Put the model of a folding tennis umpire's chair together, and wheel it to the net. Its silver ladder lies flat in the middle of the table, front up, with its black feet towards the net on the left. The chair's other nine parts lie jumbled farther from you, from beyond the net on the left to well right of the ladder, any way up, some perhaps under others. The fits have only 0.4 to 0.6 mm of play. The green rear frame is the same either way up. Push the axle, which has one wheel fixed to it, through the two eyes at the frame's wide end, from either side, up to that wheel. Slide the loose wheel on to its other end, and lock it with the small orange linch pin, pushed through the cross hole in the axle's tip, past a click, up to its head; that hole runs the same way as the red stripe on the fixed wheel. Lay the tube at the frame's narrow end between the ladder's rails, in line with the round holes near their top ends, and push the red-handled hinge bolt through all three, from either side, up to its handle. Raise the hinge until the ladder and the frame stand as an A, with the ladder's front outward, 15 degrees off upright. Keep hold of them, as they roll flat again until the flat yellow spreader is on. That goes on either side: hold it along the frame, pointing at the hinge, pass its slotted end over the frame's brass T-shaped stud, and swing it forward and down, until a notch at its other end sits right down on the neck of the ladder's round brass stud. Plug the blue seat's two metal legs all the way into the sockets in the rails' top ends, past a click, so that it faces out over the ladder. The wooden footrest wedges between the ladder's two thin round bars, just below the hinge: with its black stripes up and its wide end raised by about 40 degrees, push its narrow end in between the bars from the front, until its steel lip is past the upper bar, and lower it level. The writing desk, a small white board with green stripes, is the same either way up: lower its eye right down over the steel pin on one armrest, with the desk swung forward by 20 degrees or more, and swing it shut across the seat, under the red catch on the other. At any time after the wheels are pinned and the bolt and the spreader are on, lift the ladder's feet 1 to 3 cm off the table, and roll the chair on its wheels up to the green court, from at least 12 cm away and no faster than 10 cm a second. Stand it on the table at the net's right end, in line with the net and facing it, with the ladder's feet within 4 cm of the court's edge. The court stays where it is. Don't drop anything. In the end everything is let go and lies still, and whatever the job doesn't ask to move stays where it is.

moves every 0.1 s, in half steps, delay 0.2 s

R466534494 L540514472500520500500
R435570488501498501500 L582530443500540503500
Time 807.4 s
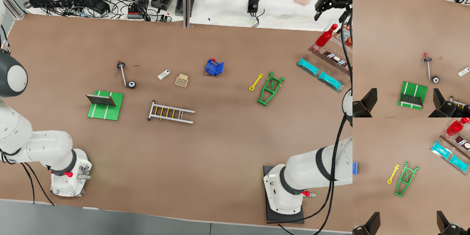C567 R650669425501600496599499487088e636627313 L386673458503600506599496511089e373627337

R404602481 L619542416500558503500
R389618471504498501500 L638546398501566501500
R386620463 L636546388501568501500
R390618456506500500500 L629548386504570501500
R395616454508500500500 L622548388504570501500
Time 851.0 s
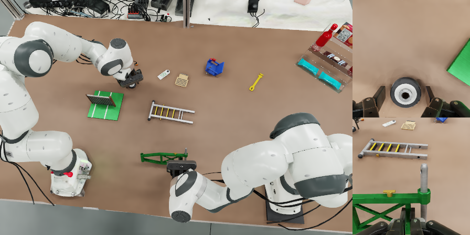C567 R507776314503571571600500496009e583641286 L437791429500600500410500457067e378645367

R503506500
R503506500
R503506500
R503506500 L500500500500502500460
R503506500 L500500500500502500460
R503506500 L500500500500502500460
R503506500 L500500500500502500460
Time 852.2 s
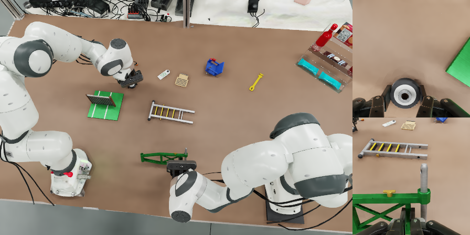C567 R507776314503571571600500496009e583641286 L437791429500600500409500458048e378645366

R503506500
R503506500
R503506500
R503506500
R503506500
R503506500
R503506500 L501476501
R503506500 L501452501500498500490
R503506500 L527434488496478499490
R503506500 L553424471493458498490
R503506500 L580430450489436497490
R503506500 L602440435487424498490
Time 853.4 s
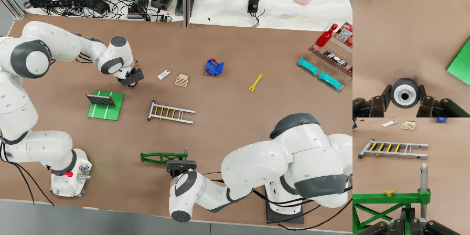C567 R507776314503571571600500496009e583641286 L439786428500600499411500455048e379643364

R503506500 L613448424484416501490
R503506500 L617454420483412503490
R503506500 L619454419483410503490
R503506500 L617452417482410504490
R503506500 L613452413480410505490
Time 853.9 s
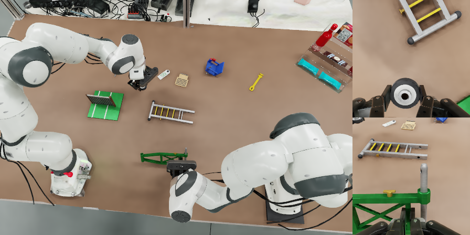C567 R507776314503571571600500496009e583641286 L458776415502600493439496421048e385638357

R503506500 L612452409479410507490
R503506500 L609452400477410508490
R503506500 L609452394476410509490
R503506500 L605452387474412514490
R503506500 L602450382474412517490
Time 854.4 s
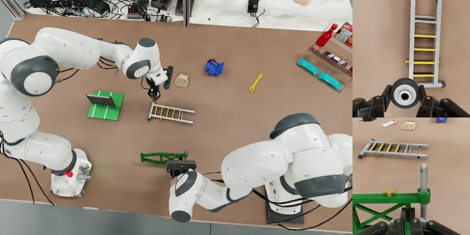C567 R507776314503571571600500496009e583641286 L476769399504599485483486402048e392636352

R503506500 L600450376474414519490
R503506500 L596450372474414522490
R503506500 L590450366473416524490
R503506500 L587450363473416526490
R503506500 L579450360474420528490
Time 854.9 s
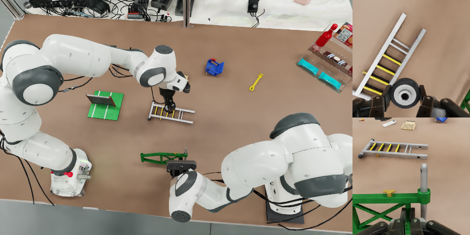C567 R507776314503571571600500496009e583641286 L494760372504596473540474412048e398635345

R503506500 L575450358474422531490
R503506500 L568448354474424533490
R504506499 L562448351475424535490
R504506499 L553464365478434532490
R504506499 L545482379481444529490
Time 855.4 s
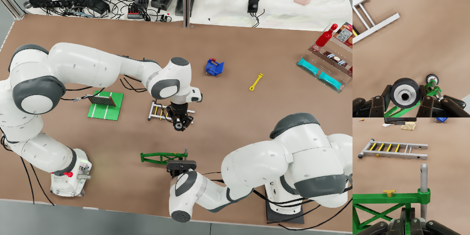C567 R507776314503571571600500496009e583641286 L506752344501592462580476444048e403635340

R504506499 L533506416486462520490
R504506499 L525526445488476511490
R504506499 L522528474490484504490
R504506499 L520524489492488500490
R504506499 L523516498493488498490
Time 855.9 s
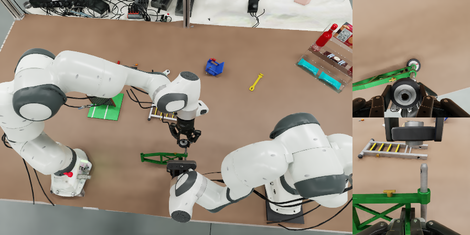C567 R507776314503571571600500496009e583641286 L510750326497590457593486466048e406635336

R504506499 L524510499494490497490
R504506499 L524506499494490497490
R504506499 L524506499494490497490
R504506499 L520506500496492499490
R504506499 L516506502496494499490
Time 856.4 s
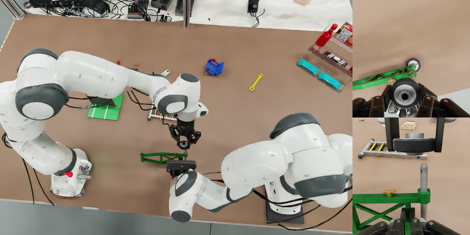C567 R507776314503571571600500496009e583641286 L510752324498589455594487469048e407636337

R504506499 L511502500
R504506499 L508498500
R504506499 L506496500
R504506499 L504496501
R504506499
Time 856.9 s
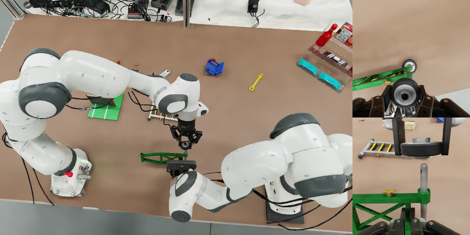C567 R507776314503571571600500496009e583641286 L512754324500588453595485472048e408637338

R504506499
R504506499
R504506499
R504506499
R504506499
R504506499
R504506499
R504506499
R504506499
R504506499
R504506499
R504506499
R504506499 L500502503
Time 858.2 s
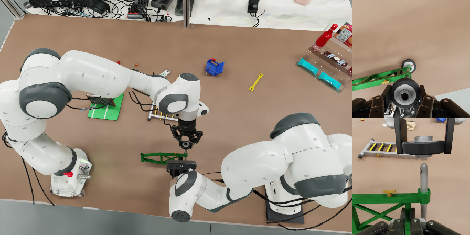C567 R507776314503571571600500496009e583641286 L513753324500588453595485472048e409637338

R504506499 L501504504
R504506499 L500506503
R504506499 L500508500
R504506499 L501508499
R504506499 L501510499
R504506499 L501508499
R504506499 L503506500
R504506499 L501504501
